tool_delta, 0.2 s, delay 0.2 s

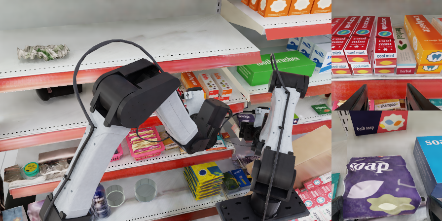R 352 752 840, -1 36 93, 100 5 -1, 82. L 62 545 681, -23 23 95, 97 -1 24, 39. Camera 605, 0 63 78, 100 0 0

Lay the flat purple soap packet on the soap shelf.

R491499447502489498501 L500500500500500500499
